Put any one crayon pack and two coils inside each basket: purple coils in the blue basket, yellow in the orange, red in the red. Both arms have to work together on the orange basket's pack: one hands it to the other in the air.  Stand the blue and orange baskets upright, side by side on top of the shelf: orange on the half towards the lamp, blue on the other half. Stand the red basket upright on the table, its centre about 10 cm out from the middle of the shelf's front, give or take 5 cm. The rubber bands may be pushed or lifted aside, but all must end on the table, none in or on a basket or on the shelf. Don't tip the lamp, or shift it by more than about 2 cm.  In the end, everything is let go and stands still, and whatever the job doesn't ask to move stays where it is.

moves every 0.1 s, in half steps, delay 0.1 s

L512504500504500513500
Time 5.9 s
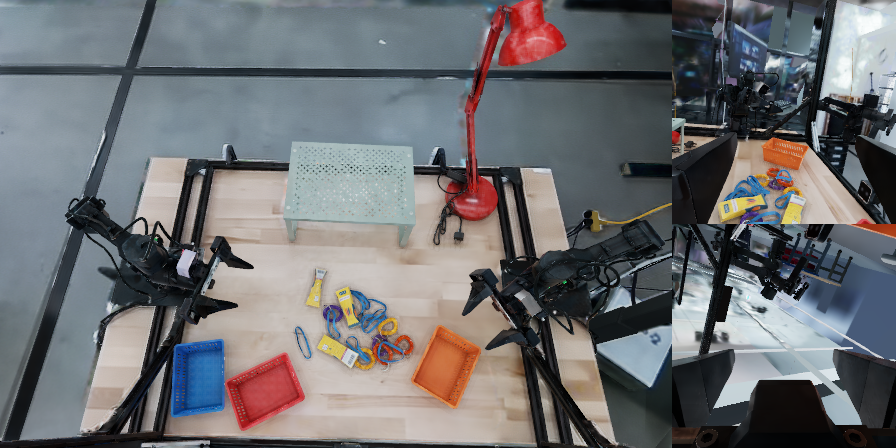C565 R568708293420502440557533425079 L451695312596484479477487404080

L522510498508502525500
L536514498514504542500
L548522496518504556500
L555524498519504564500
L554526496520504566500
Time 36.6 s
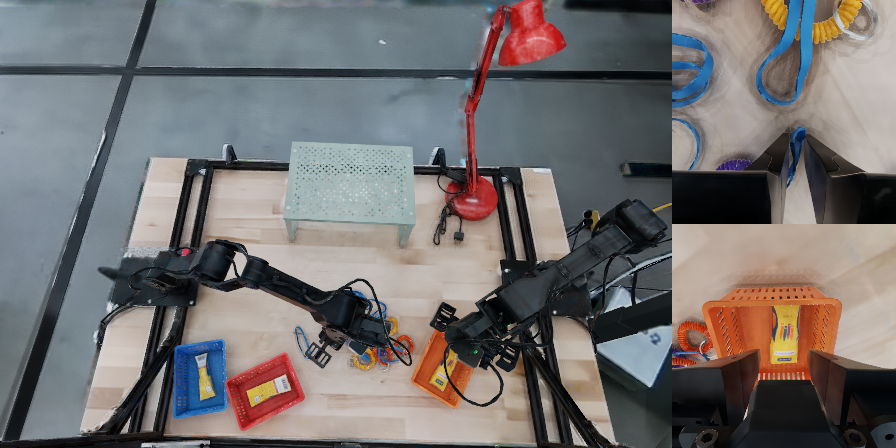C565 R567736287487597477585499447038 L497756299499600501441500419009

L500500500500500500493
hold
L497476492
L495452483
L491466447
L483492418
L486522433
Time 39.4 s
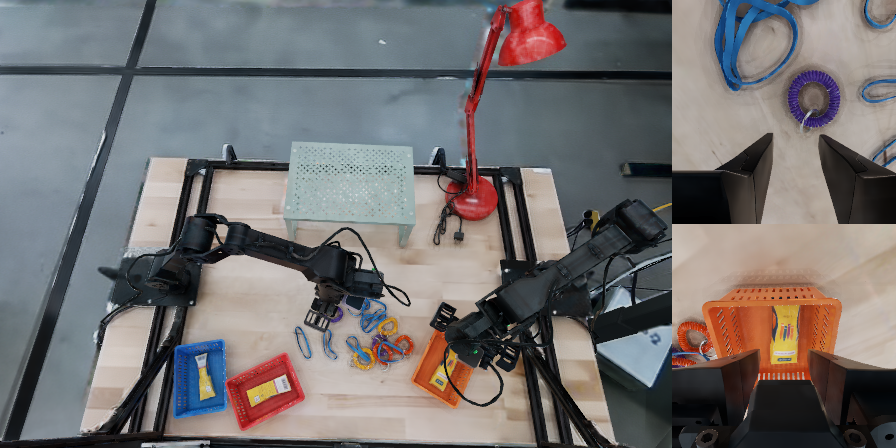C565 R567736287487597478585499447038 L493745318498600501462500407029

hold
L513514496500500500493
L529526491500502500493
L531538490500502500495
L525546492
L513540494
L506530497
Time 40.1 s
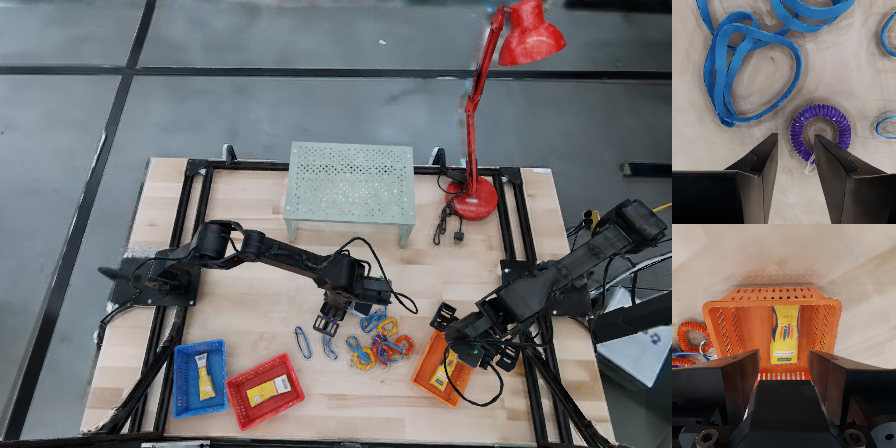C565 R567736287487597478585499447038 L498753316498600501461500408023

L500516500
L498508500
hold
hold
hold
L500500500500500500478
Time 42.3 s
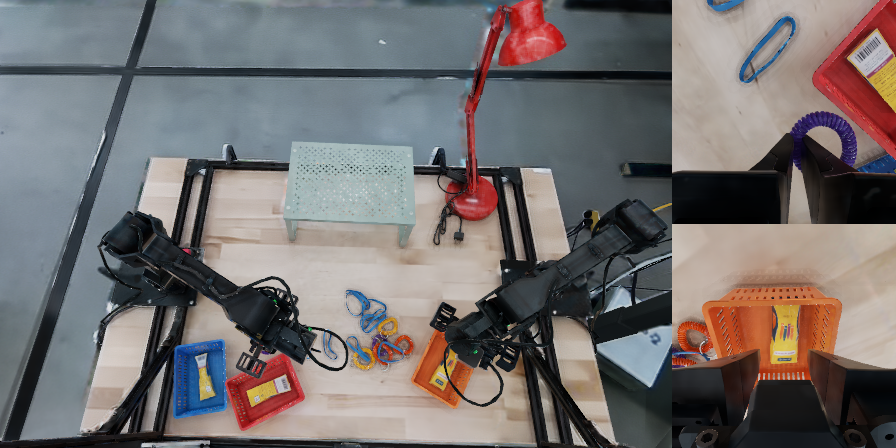C565 R567736287487597477585499447038 L458733292498600502460501408004

L381514426
L382522428
L382526428
L416548448
L447566465
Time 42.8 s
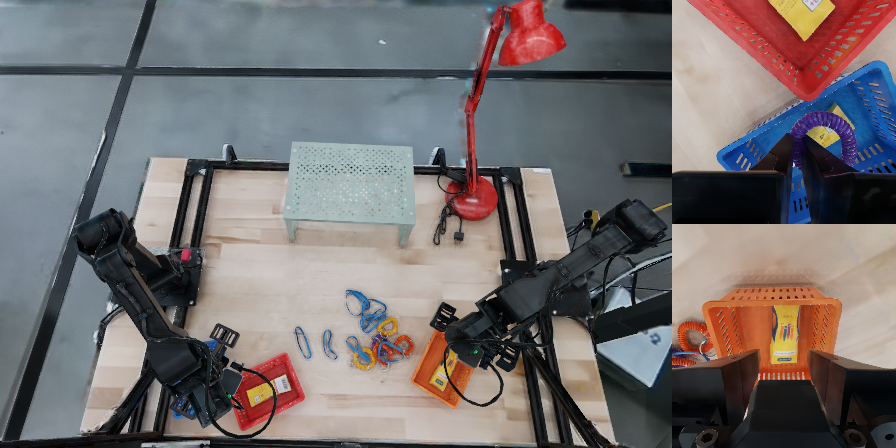C565 R567736287487597478585499447038 L429738274499600502461502408004

L479562487
L493544495
L502522500
L500506498
hold
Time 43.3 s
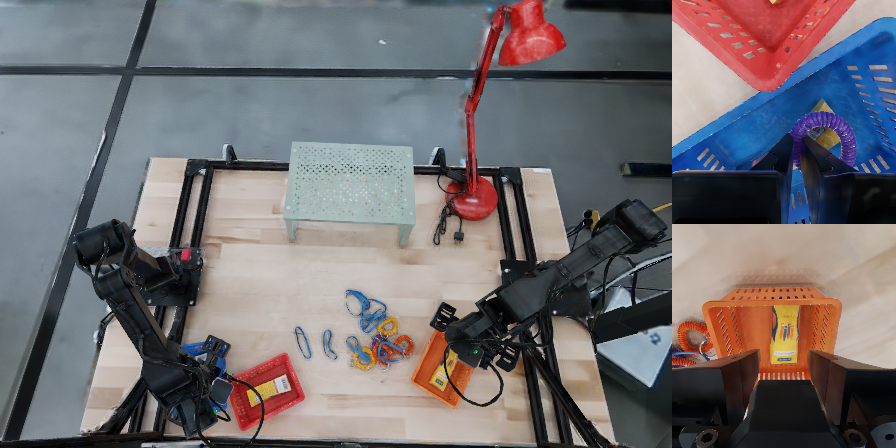C565 R567736287487597478585499447038 L425749271500600502461502408004

hold
hold
hold
R484500499503510495483 L502498500500500502517
R467500498508520488483 L502496500498500502518
R442502494515538481489 L504474501498500500513
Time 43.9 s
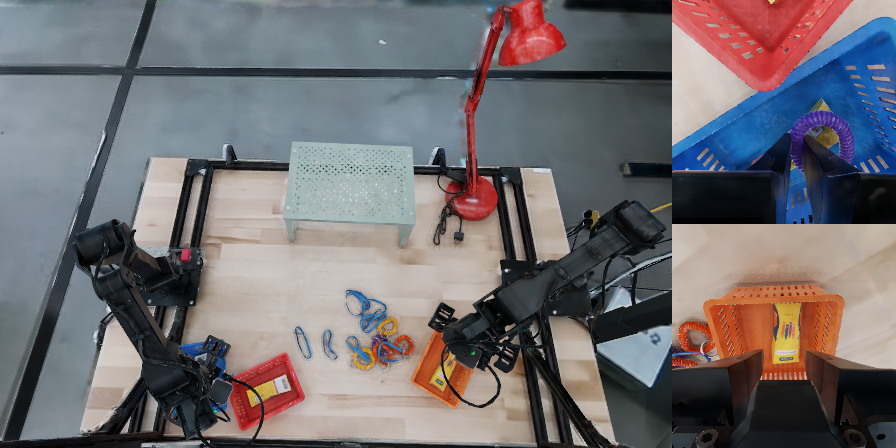C565 R565736287488597479583498444027 L425749271500600502461502408012

R430504492518548476500 L505452505
R419506492520554474500 L542436517496498487500
R418508494521554472500 L573432536494496479500
R422512494521554472500 L606452548489496472500
R426514493520552474500 L617476554488496468500
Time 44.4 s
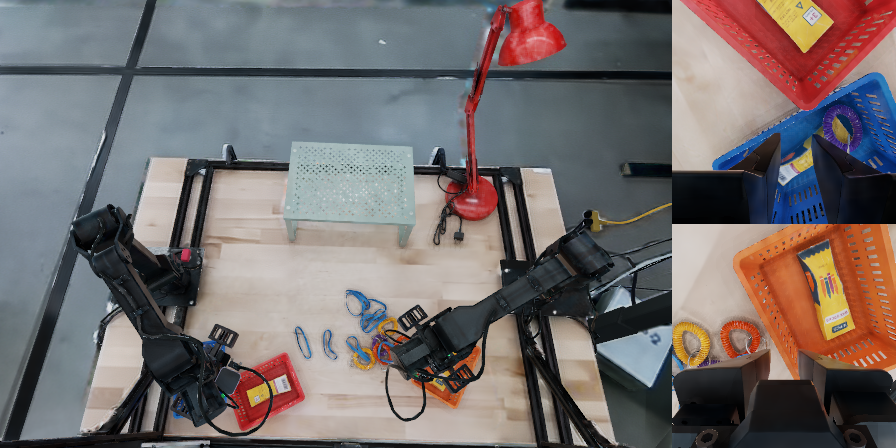C565 R547738285505600498552496415021 L435736276509600498463502407020

R444512494515540481500 L622490560488496468500
R459508497510528486500 L620488558488496468500
R479504498505512493500 L622486558488496468500
R494502499 L622486556488496466500
L617486554488496468500
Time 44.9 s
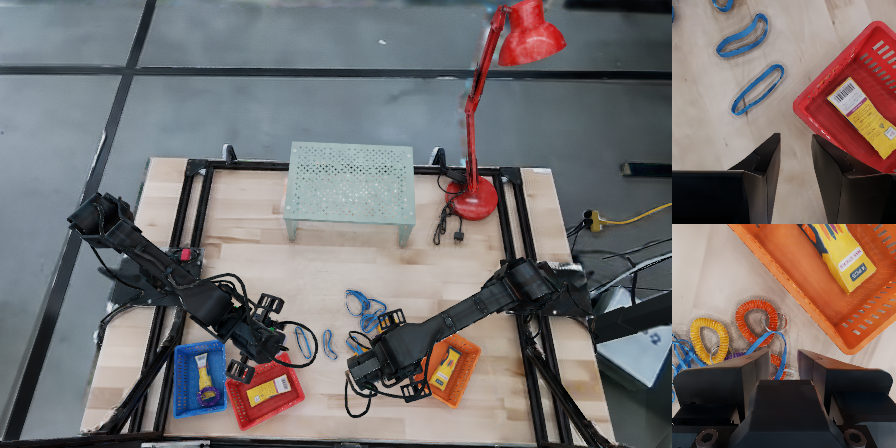C565 R536740284518598506529501404021 L465733290536593489467501406020

L611488553490496469500
L585492542492498477500
L560494530493498485500
L529498513497500492500
L511500504
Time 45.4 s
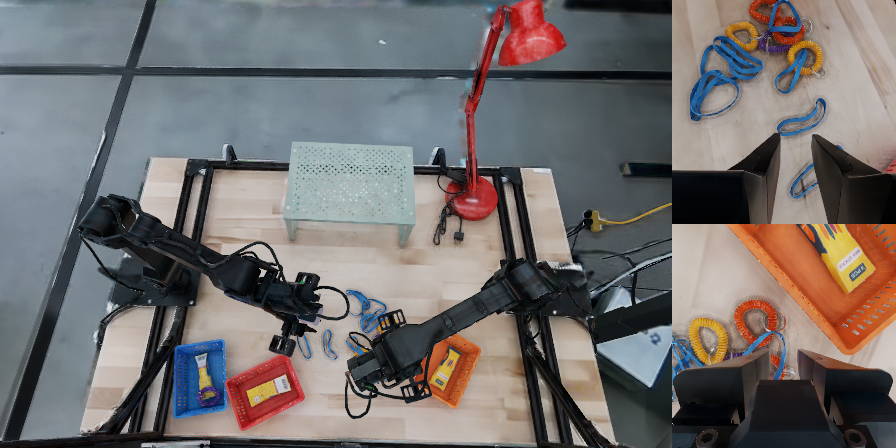C565 R536740284518598506529501404021 L487731300554583483470500405020

hold
hold
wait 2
R494518499500496500500
R487536498500492500500
R489550498500492500500
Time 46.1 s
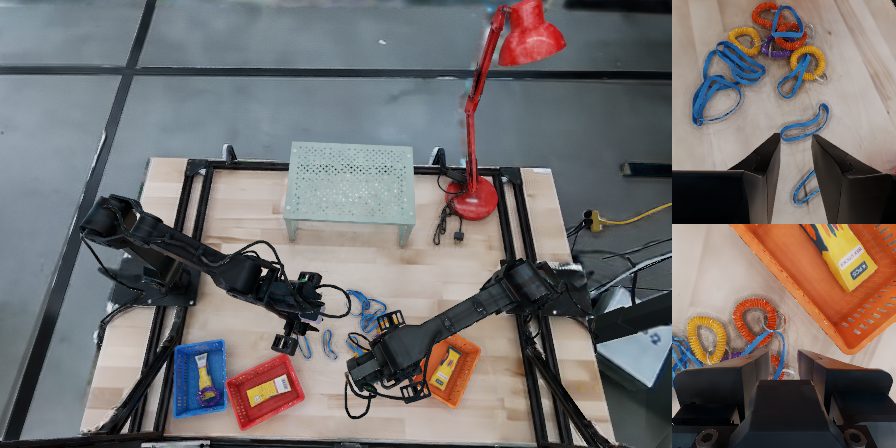C565 R535743284518598506530500405021 L487731300554582482469500405020

R494550501500494500500
R500542502
R502532502
R502518502
R500506500
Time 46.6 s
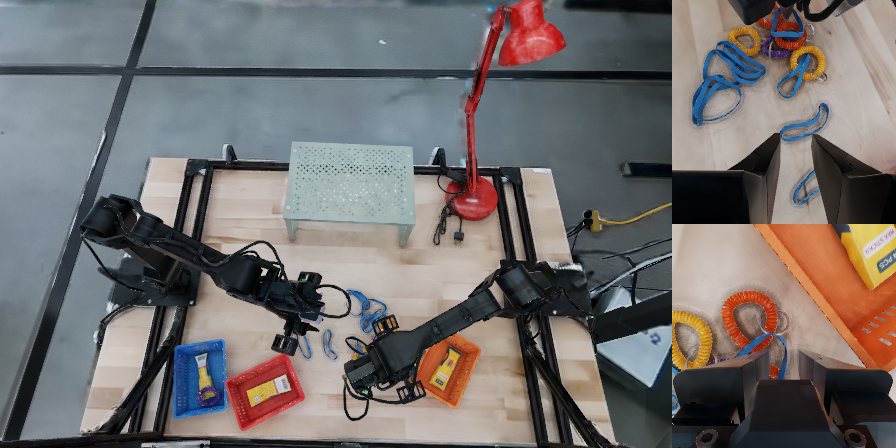C565 R535752284518598507534500406021 L487731300554582483469500405020

hold
hold
hold
hold
R502500502500500500479
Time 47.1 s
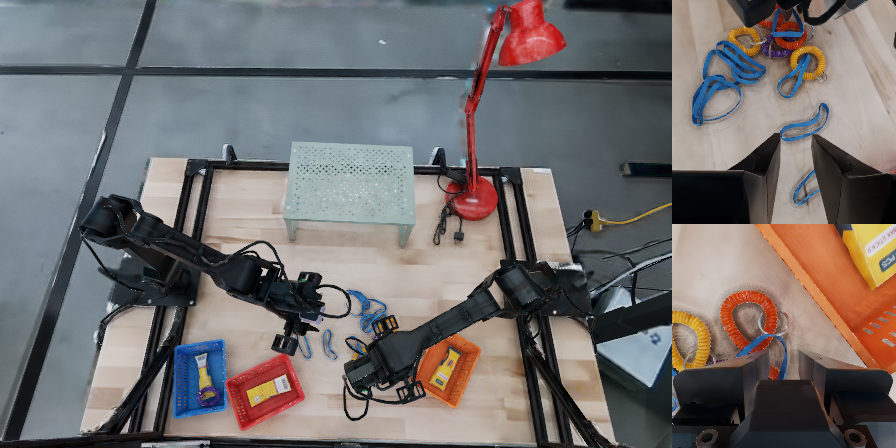C565 R535753284518598507534500406021 L487731300554582483469500405020

R500500500500500500479
R500502500500500498490
hold
hold
hold
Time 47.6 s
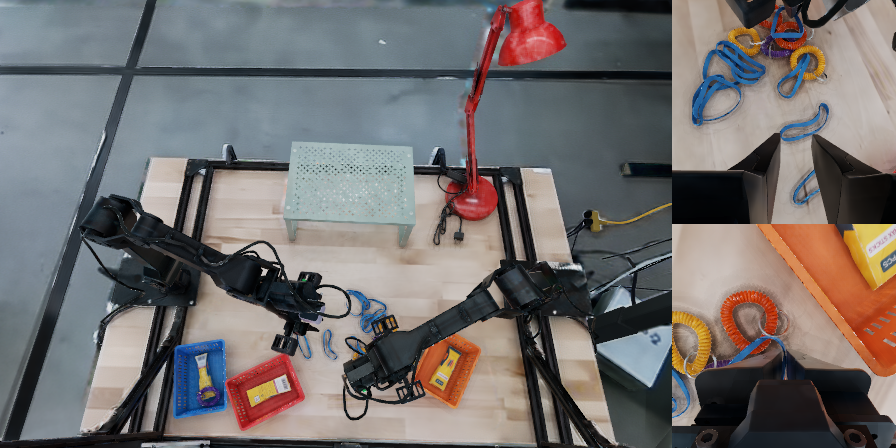C565 R535753284518598507534500406003 L487731300554582482469500405020

R499478494
R498456486
R488464445
R480486408
R483512414
R487524439
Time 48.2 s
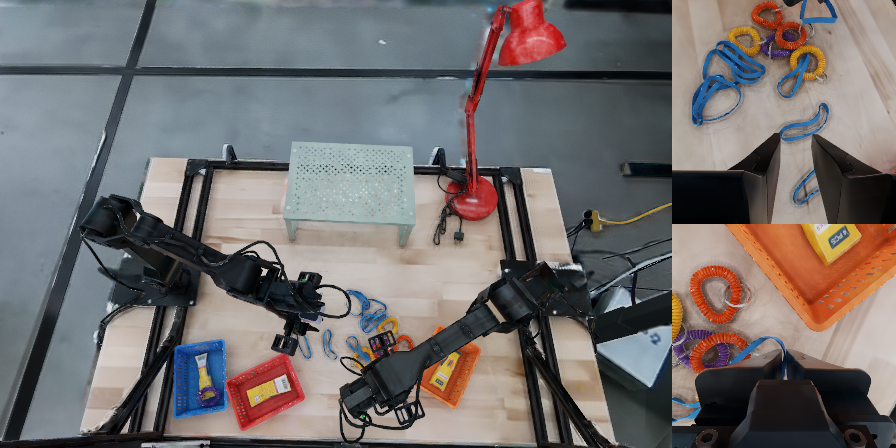C565 R532748272518598507534500406003 L487731300554582483469500405020

R491536471
R496540489
R502528500
R500510500
hold
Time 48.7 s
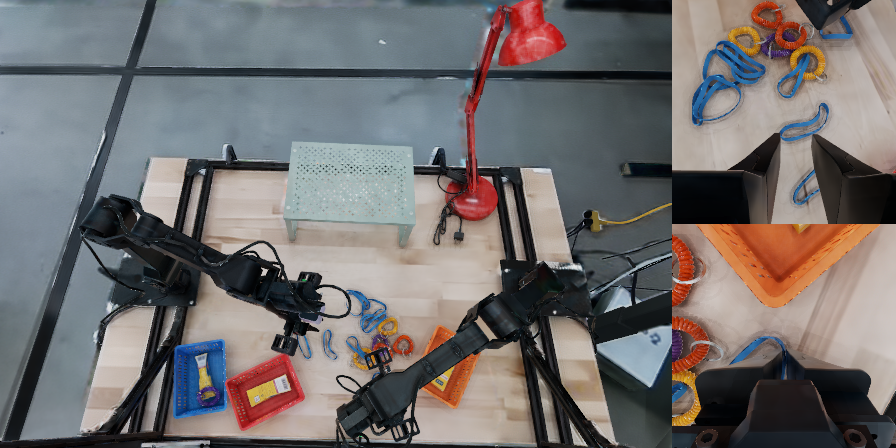C565 R530755266518598507534500406003 L487731300554582483469500405020

hold
hold
R500498500500500500518
R502496500500500500518
R504478497500498502514 L526508495503504506500
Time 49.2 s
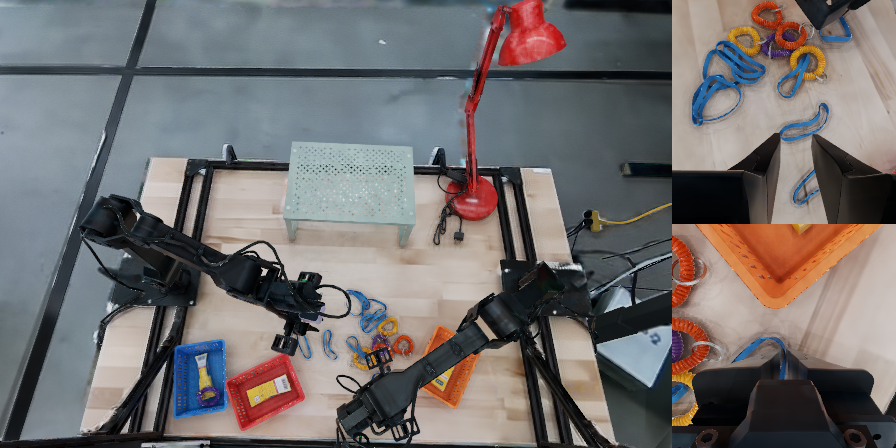C565 R530755267518598507534500406012 L487731300554582483469500405020

R508460497 L549516491506508511500
R537448481500488500500 L589522486509514517500
R566444470500480500500 L613532484510518521500
R592452459500472500500 L622532480510522523500
R598460456500472500500 L619532483510520523500
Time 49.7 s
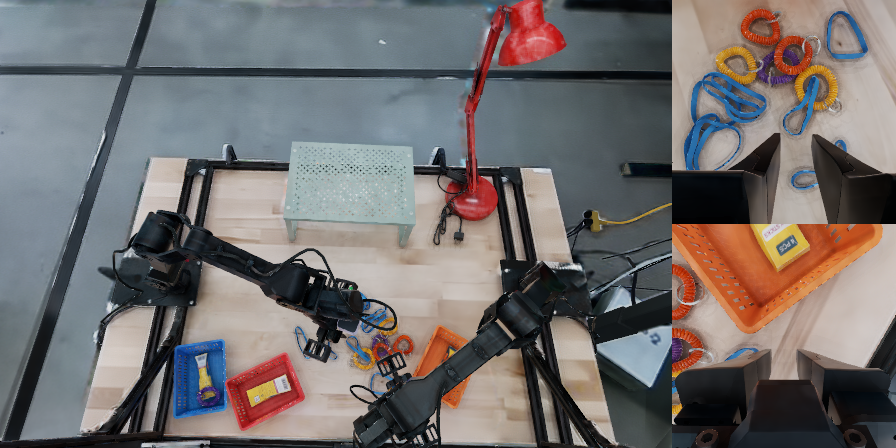C565 R540744262517598509543501410020 L506737297541589483460501409020

R596468457500472500500 L593524486509516517500
R590470458500474500500 L567518490506512513500
R568476470500480500500 L535508494503506506500
R547482479500486500500 L512502498
R521490492500494500500
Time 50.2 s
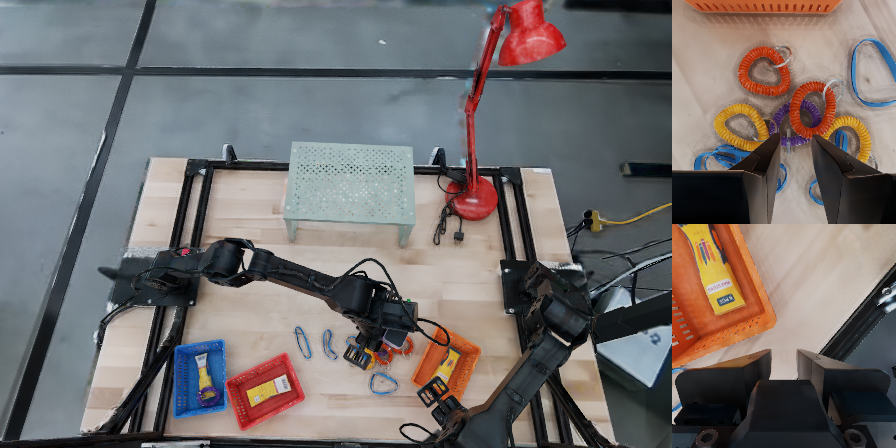C565 R560737252515598512561500421020 L523743295528595484450500414020

R508496497
hold
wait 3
L509514492500506500500
L522524486500514500500
L525536483500514500500
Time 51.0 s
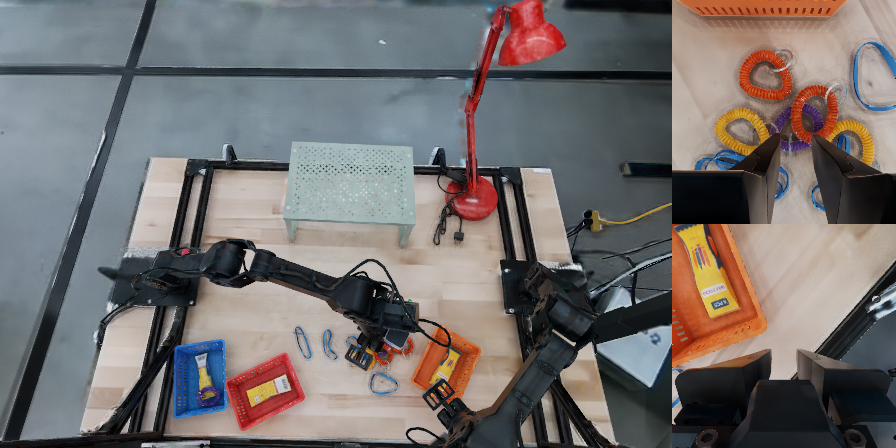C565 R562736251515598512562500422020 L525745294528595483448500415020

L522542486500510500500
L517534491
L511526492
L506512497
L502504498
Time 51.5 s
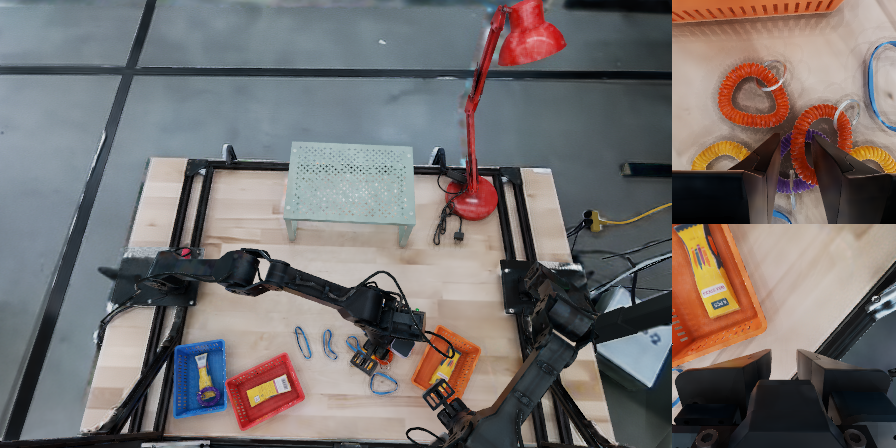C565 R562736251515598512562500422020 L528753291526595481443500418020

hold
hold
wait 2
L502500500500500500480
L502500500500500500480
L500500500500500500491
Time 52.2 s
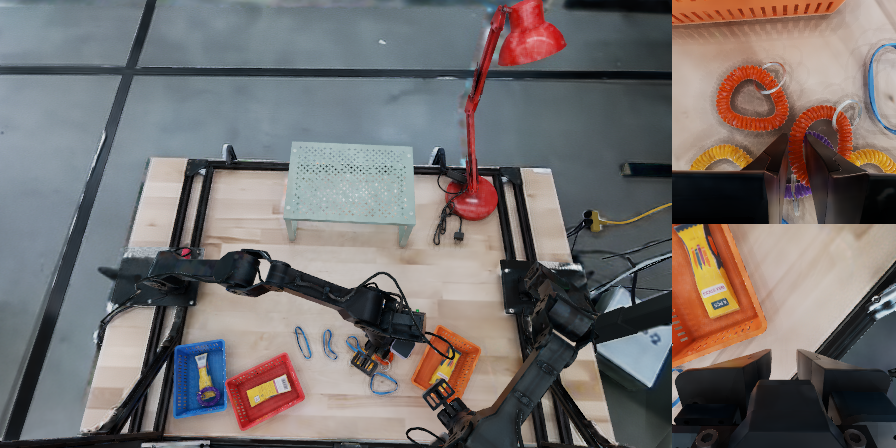C565 R562736251515598512562500422020 L529754291526595481443500418008

L498500502
hold
hold
L500472498
L498446498
L489440496
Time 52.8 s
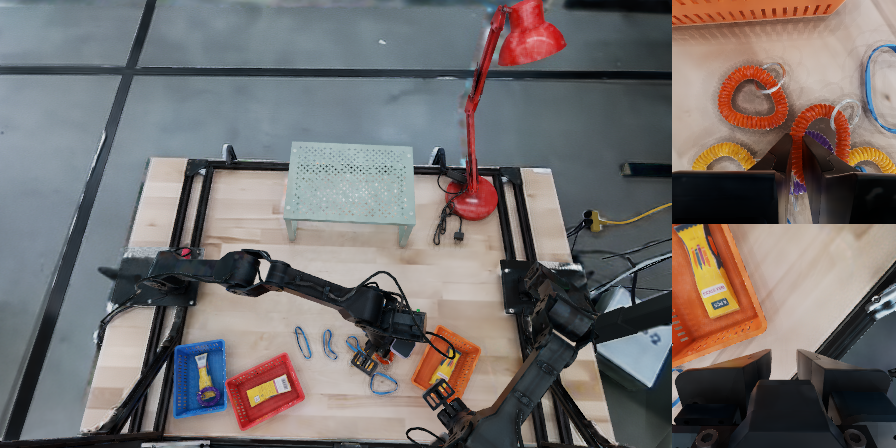C565 R562736251515598512562500422020 L528751291526595481443499418005

L483446495
L485474495
L494492499
hold
hold
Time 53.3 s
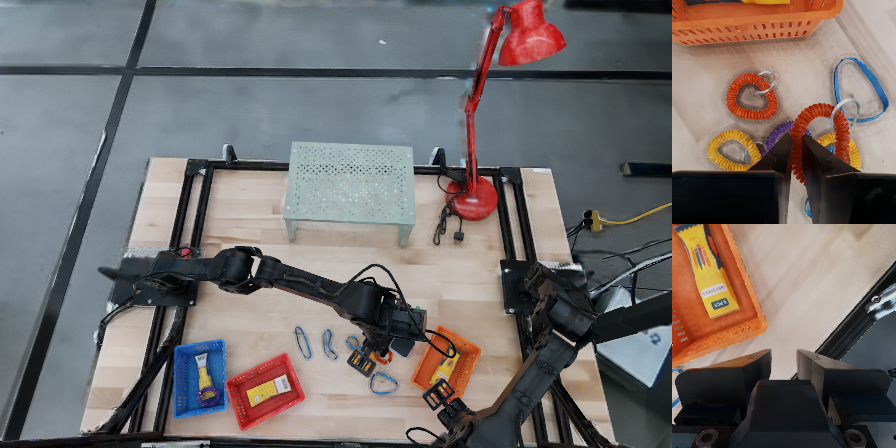C565 R562736251515598512562500422020 L526742290526595481442499418005

hold
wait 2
L474494492
L451490484
L414486475
L393482468
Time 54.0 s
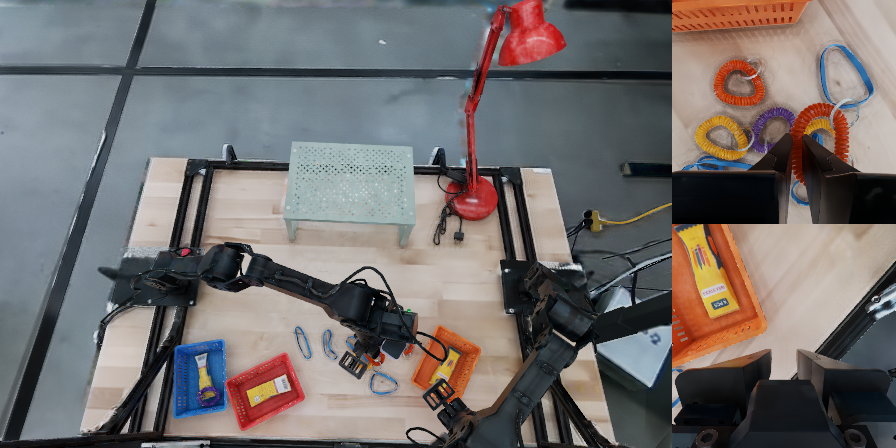C565 R562736251515598512562500422020 L519741288526595481443500418005

L378484465
L376484463
L374488463
L372490464
L372500464498500502496
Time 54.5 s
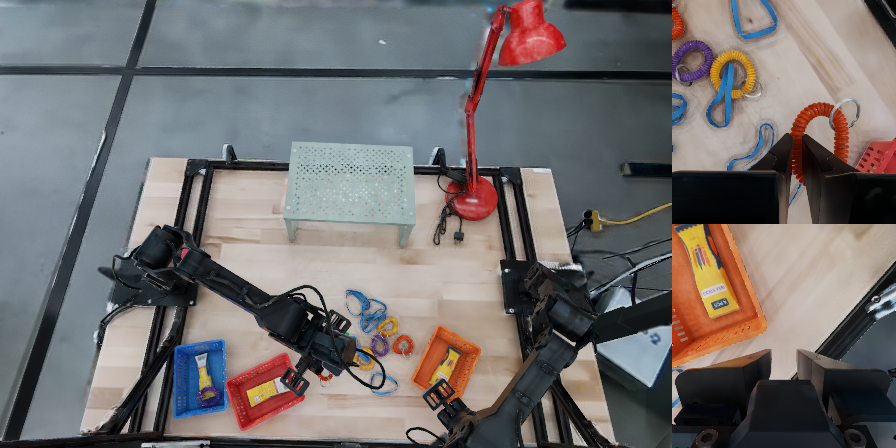C565 R562736251515598512562500422020 L489736279526595482442500418005

L374508463
L410536473
L449556485
L481554495
L493542497
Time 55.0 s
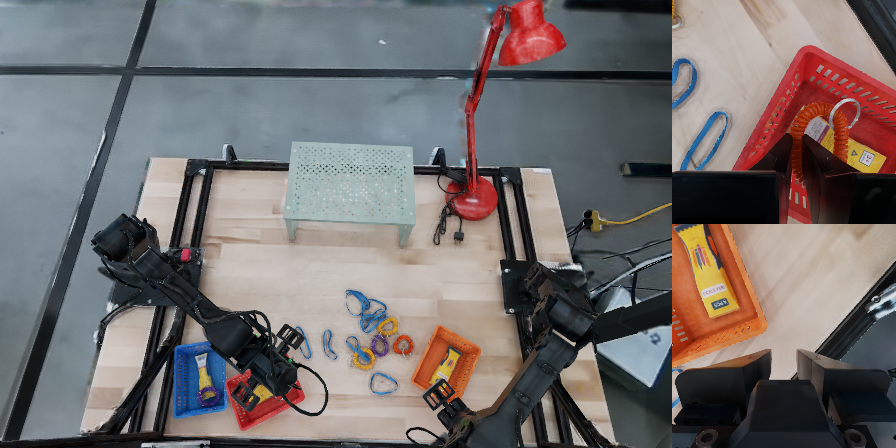C565 R562736251515598512562500422020 L467742273526595481442500418005

L500520500
L498508500
hold
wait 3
L500498502500500500519
L502496502500500500519
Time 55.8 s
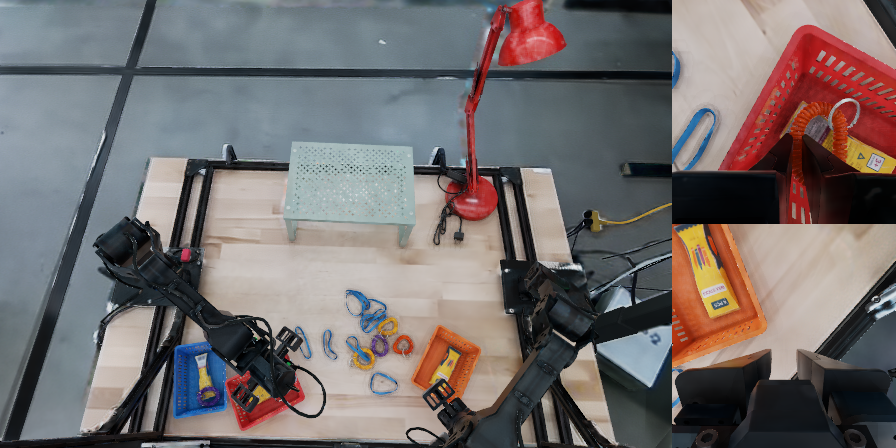C565 R562736251515598512562500422020 L466746273526595481442500418006

L508474501500498500514
L513452502500494500500
L553442511500476500500
L589446523500462500500
L617464530500450498500
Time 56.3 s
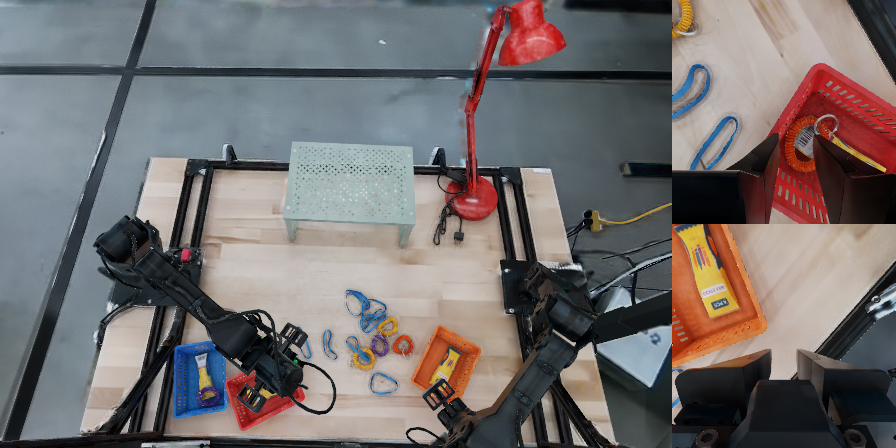C565 R562736251515598512562500422020 L473738274528595485451500413022

L624482533500446500500
L625508531498444500500
L625522531498444500500
L617534528498448500500
L610538527498450500500
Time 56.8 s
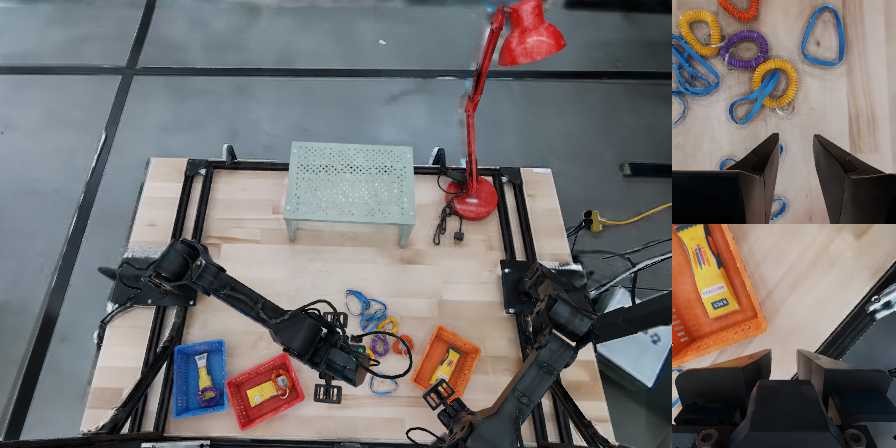C565 R562736251515598512562500422020 L504738282532595499496501400022

L585534520498462498500
L560526516500474500500
L527514505500488500500
L509504503
L500502500
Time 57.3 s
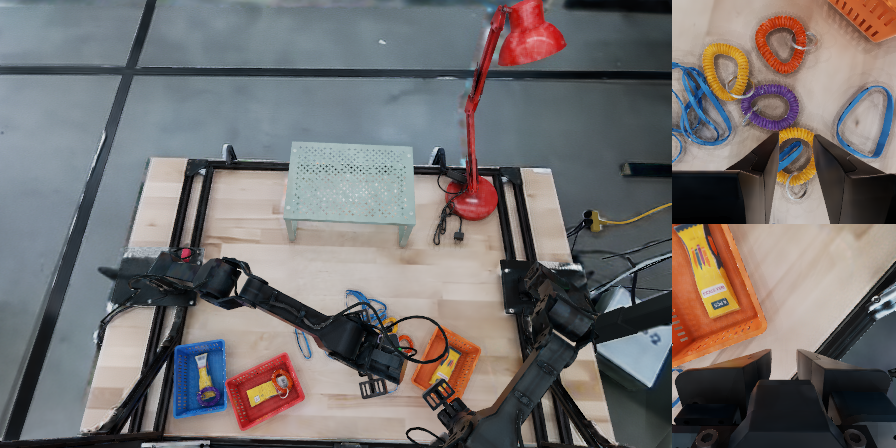C565 R562736251515598512562500422020 L519745286532594508521501402022

hold
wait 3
L515512503500496500500
L527526505500492500500
L532536507500492500500
L528542507
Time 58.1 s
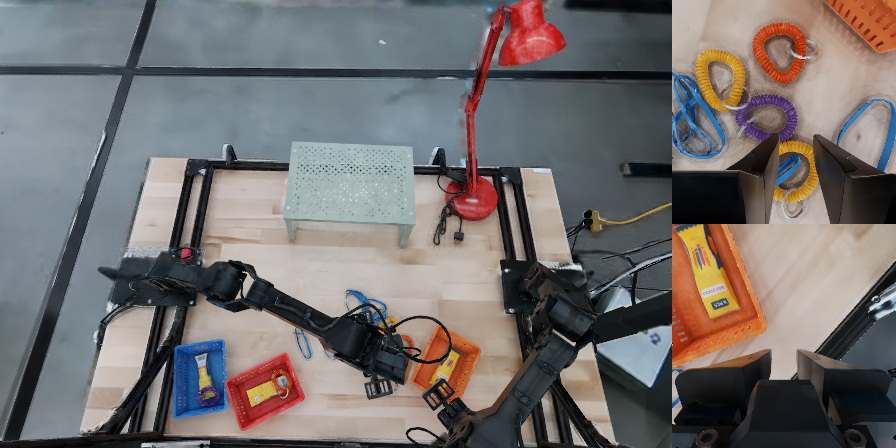C565 R562736251515598512562500422020 L523749287532594509524501403022

L519536505
L513530502
L506516501
L502506500
hold
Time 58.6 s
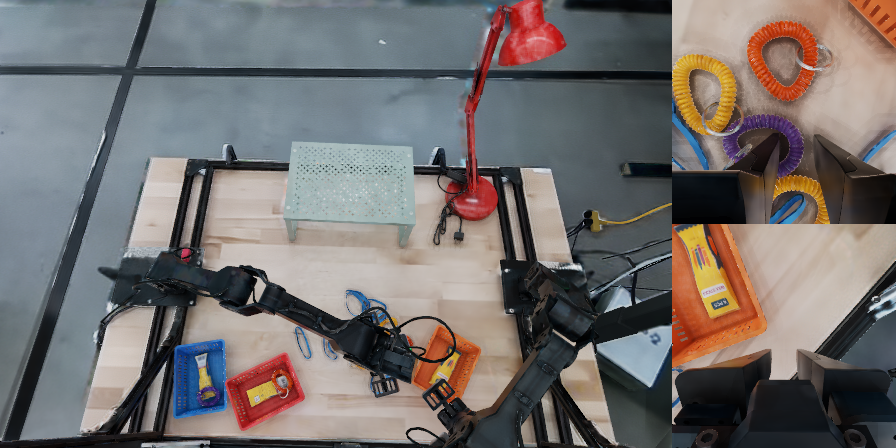C565 R562736251515598512562500422020 L526756288532594509525501403022

hold
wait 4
L498500498500498500478
L498502498500498500478
L500500500500500500489
hold
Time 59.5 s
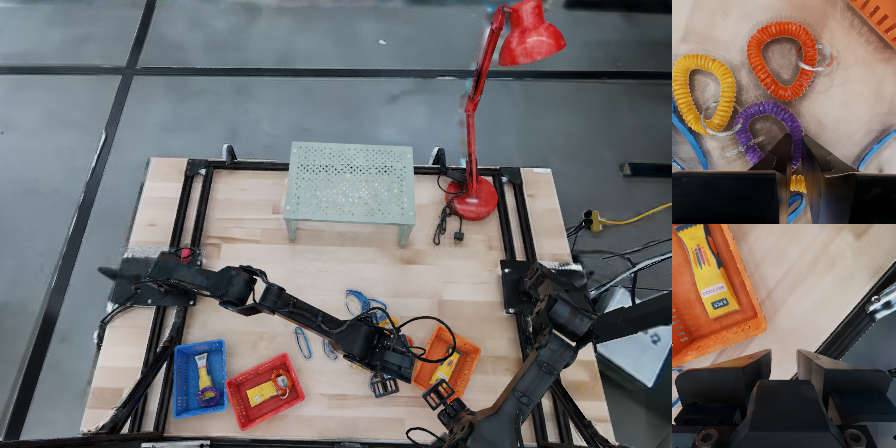C565 R562736251515598512562500422020 L526756288532594509525501403005

hold
hold
L498474498
L498448498
L490440500
L482442499
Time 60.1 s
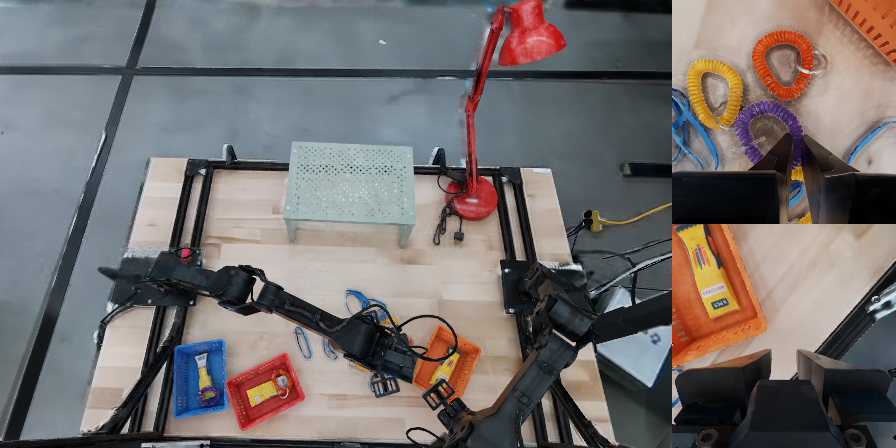C565 R562736251515598512562500422020 L526750288531595509525501403005

L486470499
L494492501
hold
hold
hold
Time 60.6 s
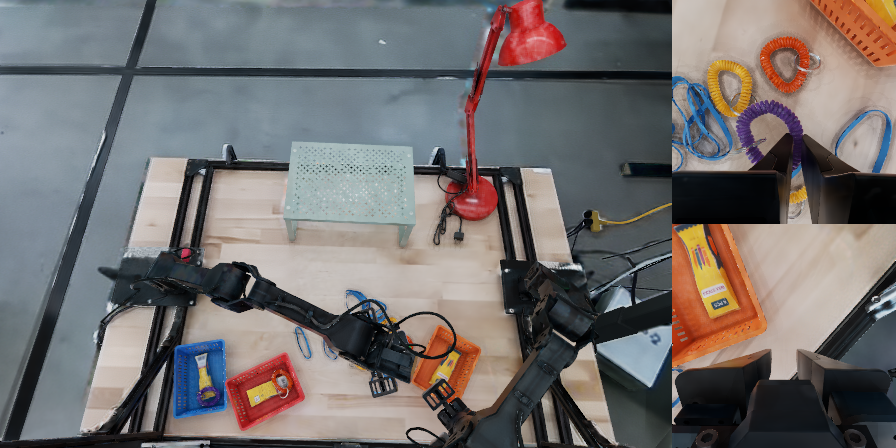C565 R562736251515598512562500422020 L524744287531594509525501403004

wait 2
L473496495500500502497
L448494491499500504497
L410492487497500507497
L386490486497500509497
L371488484498500511497
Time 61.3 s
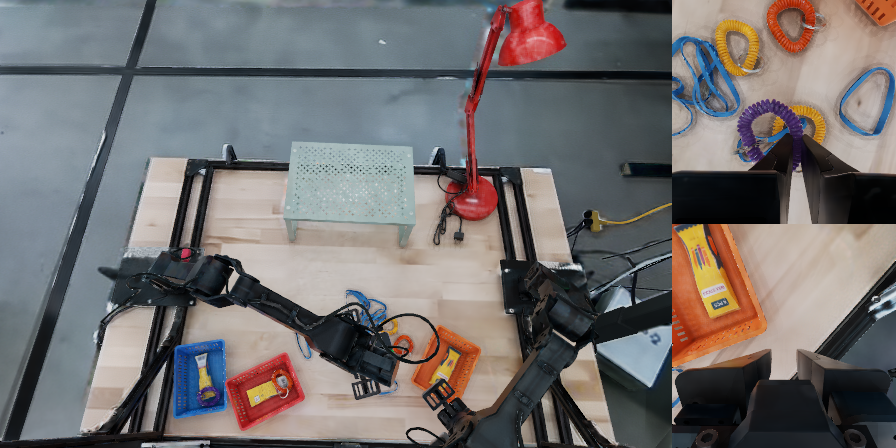C565 R562736251515598512562500422020 L511742286529595509525501403004

L369490483498500511497
L367492483498500511497
L367490483498500511497
L367490483496500511497
L367492483496500511497
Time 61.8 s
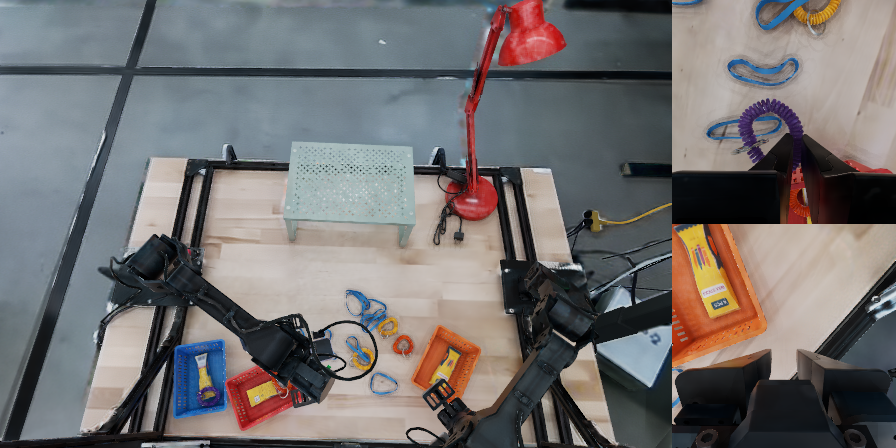C565 R562736251515598512562500422020 L478738281521597507525502403004

L367496485498500511497
L365498483498500511497
L365500483498500511497
L365502483498500511497
L367504485498500511497
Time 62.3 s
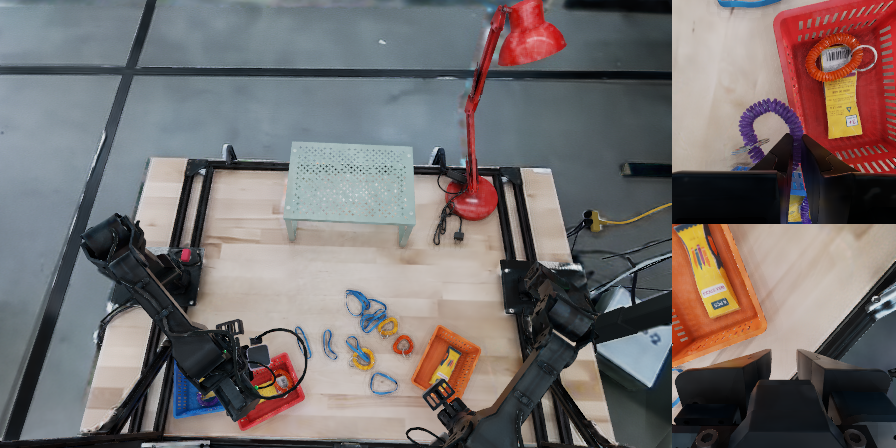C565 R562736251515598512562500422020 L445736277513599505525502403004

L369508485498500511497
L406534488497500509497
L444558492
L479554498
L493542497
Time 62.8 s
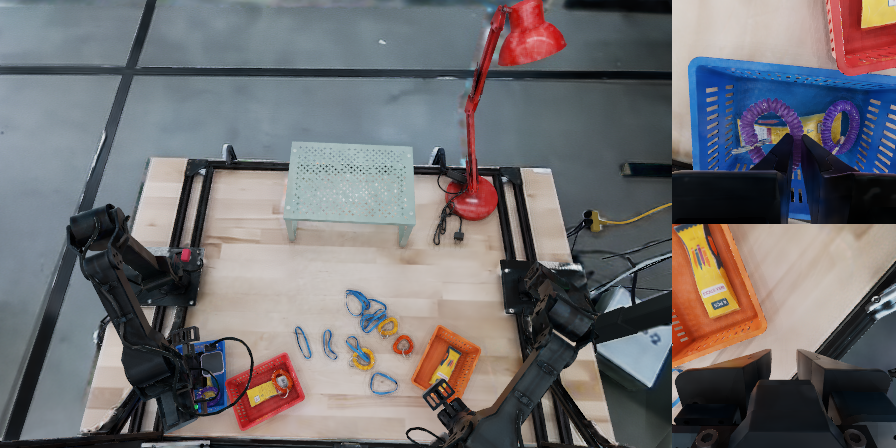C565 R562736251515598512562500422020 L422743274508600504525501403004

L502520500
L500508502
hold
hold
hold
